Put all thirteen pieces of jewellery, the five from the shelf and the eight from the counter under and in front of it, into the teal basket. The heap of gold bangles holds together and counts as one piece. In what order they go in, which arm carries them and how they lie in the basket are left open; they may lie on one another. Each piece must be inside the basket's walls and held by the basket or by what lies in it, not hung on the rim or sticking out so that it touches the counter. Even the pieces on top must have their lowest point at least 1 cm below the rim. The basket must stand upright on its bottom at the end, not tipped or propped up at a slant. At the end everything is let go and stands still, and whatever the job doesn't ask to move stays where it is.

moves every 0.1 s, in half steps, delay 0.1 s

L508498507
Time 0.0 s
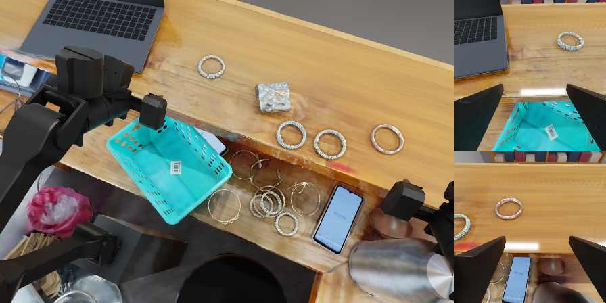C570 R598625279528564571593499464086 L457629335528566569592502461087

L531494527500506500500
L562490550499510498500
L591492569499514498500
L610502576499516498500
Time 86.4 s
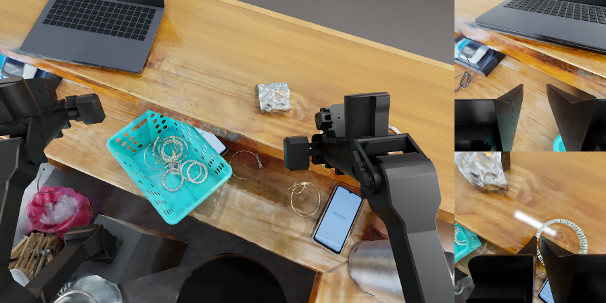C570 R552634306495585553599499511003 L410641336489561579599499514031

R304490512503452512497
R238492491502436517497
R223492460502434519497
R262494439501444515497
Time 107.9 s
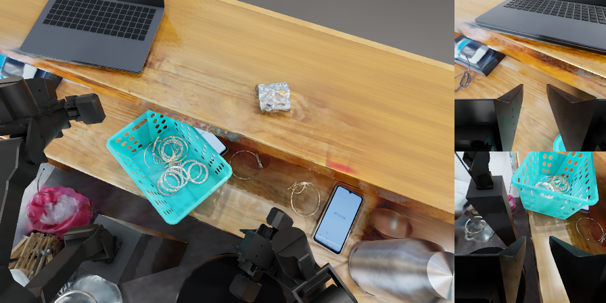C570 R510662258439568540551495586032 L410641336489561579599499514031

hold
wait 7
R499502507500502500500
R494508529501506502500
R490516558500510504500
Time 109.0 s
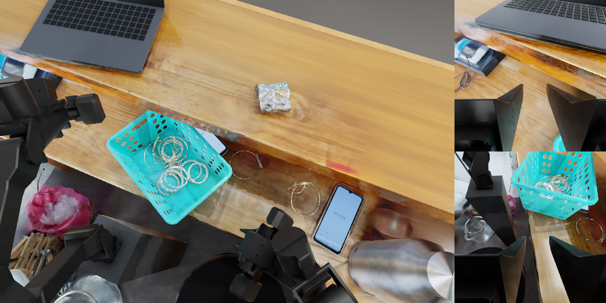C570 R510662259439568541551494586032 L410641336489561579599499514031

R491528582501516506500
R492538599502518508500
R497550610503520510500
R505560613504522509500
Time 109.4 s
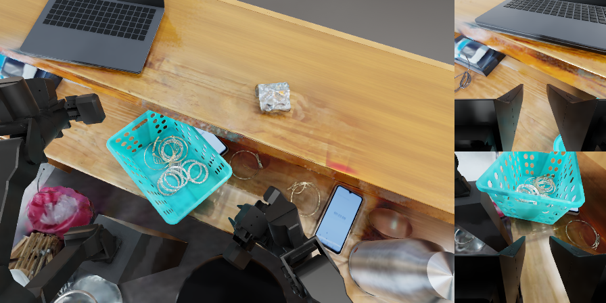C570 R508669276441565548560496580032 L410641336489561579599499514031

R513566605504522509500
R517566592502520508500
R519560575502516508500
R516548557503512505500
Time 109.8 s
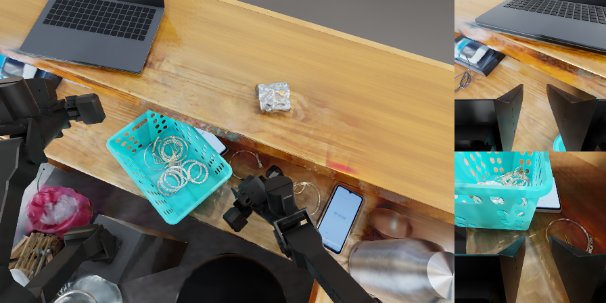C570 R511682295445561557571499570032 L410641336489561579599499514031

R509532533502508504500
R504512513
R502502504
hold
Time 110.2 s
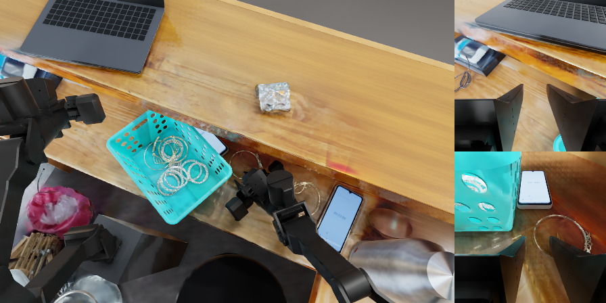C570 R513688301446559560575500566032 L410641336489561579599499514031

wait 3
R501506502
R502514504
R501518502
R498518501
